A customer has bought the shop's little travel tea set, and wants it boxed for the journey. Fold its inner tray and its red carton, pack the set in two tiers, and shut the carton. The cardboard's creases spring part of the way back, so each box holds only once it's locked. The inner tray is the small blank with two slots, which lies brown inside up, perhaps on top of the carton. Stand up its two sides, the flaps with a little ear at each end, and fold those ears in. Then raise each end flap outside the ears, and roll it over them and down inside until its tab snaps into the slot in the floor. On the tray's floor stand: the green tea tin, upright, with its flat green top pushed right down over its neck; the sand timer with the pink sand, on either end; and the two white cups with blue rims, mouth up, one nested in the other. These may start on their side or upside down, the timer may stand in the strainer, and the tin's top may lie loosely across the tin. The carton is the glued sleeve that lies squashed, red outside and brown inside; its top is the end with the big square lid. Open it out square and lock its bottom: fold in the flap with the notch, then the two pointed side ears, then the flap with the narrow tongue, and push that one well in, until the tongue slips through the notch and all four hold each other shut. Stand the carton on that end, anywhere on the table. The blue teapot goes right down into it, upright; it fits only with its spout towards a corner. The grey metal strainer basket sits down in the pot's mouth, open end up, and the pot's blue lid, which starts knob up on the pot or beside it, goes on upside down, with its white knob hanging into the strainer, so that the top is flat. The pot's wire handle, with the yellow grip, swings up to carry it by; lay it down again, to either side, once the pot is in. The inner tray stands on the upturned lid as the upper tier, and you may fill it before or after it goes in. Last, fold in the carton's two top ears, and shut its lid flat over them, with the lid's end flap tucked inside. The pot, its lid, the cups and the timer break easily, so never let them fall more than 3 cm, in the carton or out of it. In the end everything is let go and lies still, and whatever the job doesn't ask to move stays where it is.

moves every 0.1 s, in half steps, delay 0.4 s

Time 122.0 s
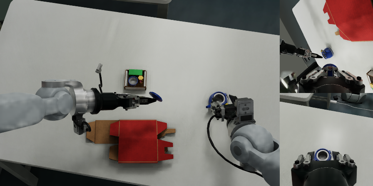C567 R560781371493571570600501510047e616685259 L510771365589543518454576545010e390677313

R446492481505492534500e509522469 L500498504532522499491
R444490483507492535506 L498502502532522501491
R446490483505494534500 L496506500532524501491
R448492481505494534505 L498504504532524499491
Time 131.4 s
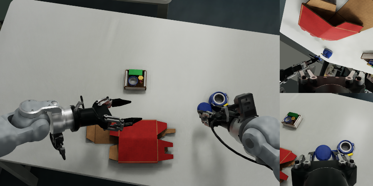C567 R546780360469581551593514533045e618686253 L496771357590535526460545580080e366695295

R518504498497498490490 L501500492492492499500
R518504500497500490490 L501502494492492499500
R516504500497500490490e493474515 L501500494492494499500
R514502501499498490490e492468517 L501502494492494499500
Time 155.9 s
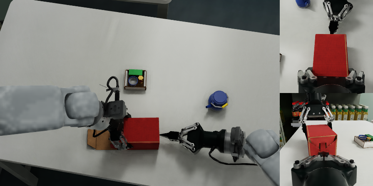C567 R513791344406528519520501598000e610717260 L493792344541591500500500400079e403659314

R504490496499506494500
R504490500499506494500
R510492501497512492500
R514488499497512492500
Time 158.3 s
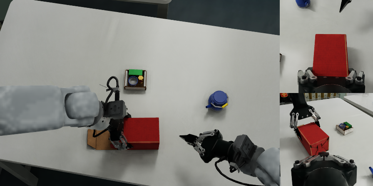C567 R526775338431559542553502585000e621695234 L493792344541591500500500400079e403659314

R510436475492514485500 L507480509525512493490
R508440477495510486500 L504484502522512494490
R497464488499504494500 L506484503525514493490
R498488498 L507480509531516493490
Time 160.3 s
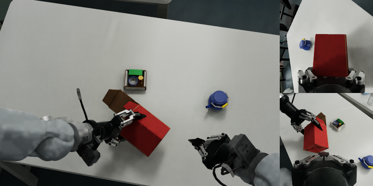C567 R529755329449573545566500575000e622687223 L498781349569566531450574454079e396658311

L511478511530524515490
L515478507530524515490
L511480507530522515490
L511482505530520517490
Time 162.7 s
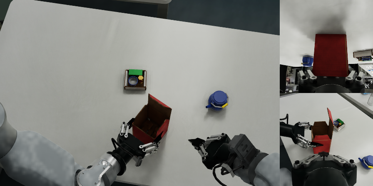C567 R529755329449573545566500575000e622687223 L507780350555542572420501560079e410680321

L500500504500498498490
L500496504e465530487
L500496502500500500504e465528487
L498498502
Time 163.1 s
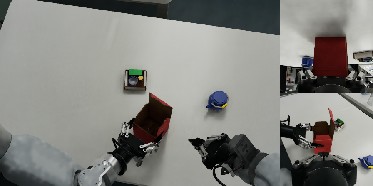C567 R529755329449573545566500575000e622687223 L508782351555541573420501560079e404687320

L500496504
L500496504
hold
hold
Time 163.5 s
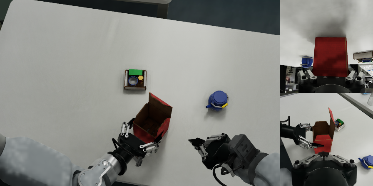C567 R529755329449573545566500575000e622687223 L508782351555541573420501560079e400691318

hold
hold
hold
hold
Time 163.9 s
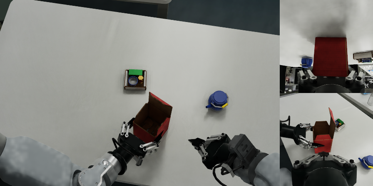C567 R529755329449573545566500575000e622687223 L508782351555542573420501560079e400691318

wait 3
R478502520498496498500
R456502540496494496500
R451502549495494494500
R455504553495494490500e485448616
R453504555497494490500
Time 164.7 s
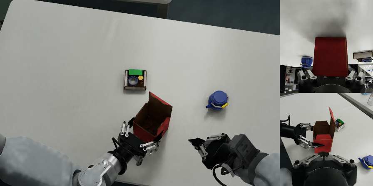C567 R528755329448573544565500576000e622687226 L508781351555541573420501560079e400691318

R457506550497496492500
R457512548497496494500
R455520549498496496500
R467518535e470468563
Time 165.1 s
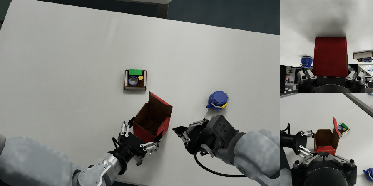C567 R518755338449576539562501579000e620682245 L508781351555541573420501560079e400691318

R471526531e469468557
R473540535
R467542533
R467534529
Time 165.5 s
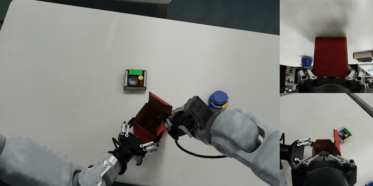C567 R508757346449578536559501580000e614678263 L508781351555541573420501560079e400691318

R467518529e459472552
R467508529e457462550
R514496521
R555486507
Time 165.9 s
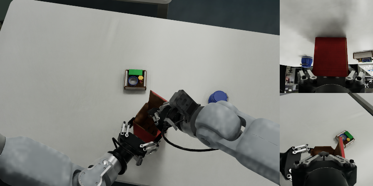C567 R501764352450579536559501580000e608674274 L508781351555541573420501560079e400691318

R573484505
R565486504e518470460
R559492506e509468471
R560494514
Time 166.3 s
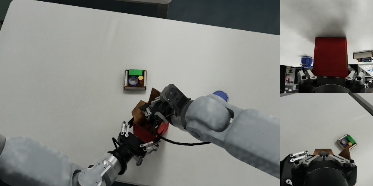C567 R499764356449578536559501581000e603670279 L508781351555541573420501560079e400691318

R527504493
R495512474
R483512470e494484503
R489512471e492478501
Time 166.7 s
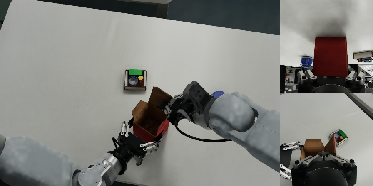C567 R511762356449579536559501581000e607666271 L508781351555541573420501560079e400691318

R498510476
R495512472
R496508482
R501506486e494484501
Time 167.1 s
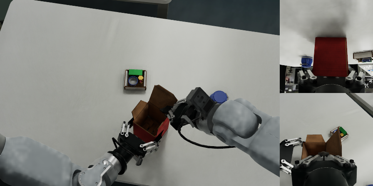C567 R512763353450578537560501580000e608665269 L508781351555541573420501560079e400691318

R505506487e494480499
R507508487
R507508485
R507508485
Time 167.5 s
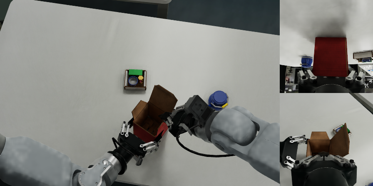C567 R511764349450578537560501580000e608663268 L508781351555541573420501560079e400691318

R507506489
R503504494e494488503
Re492486505
hold
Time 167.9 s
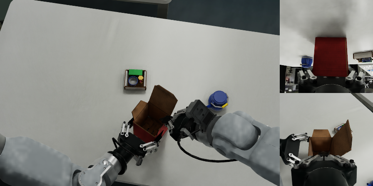C567 R511765346450578537560501580000e608661267 L508782351555541573420501560079e400691318

hold
hold
R524470482
R547438463
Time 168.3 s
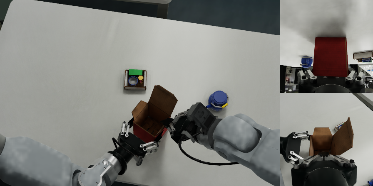C567 R512766345450578537560501580000e608660266 L508782351555541573420501560079e400691318

R550454481511496493514
R544490502523490484506
R543518506526488481505e506496477
R543522510528488481500e506498479
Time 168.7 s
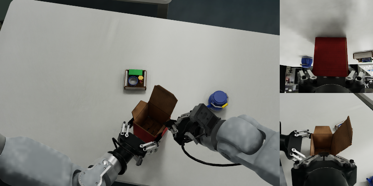C567 R515762343450579536559501580000e610660262 L508782351555541573420501560079e400691318

R545526510526488479500
R543526510526488481500
R543526510526488481500
R545528510524488480500
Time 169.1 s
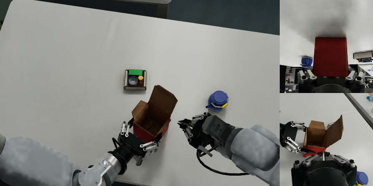C567 R526761344457577547551477583004e614660251 L508781351555541573420501560079e400691318

R543526510526488479500
R543528510526488481500
R545530508524488482505
R549530511524490482505e509526487
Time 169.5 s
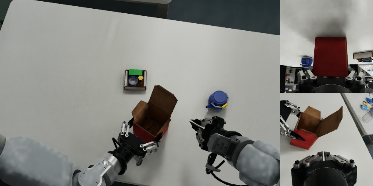C567 R534765346463573557540457581004e616662248 L508781351555541573420501560079e400691318

R550530513526490479505e509528491
R549532511526490479500
R549532511526488481500
R551532511526490481500
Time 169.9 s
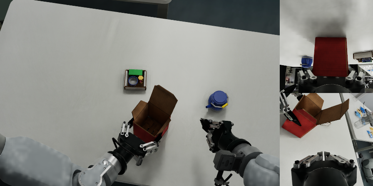C567 R542769349467565568524436573006e617665246 L508781351555541573420501560079e400691318

R553534511526490479500
R551534509524488478500
R547532509522490480506
R541526510519492484506
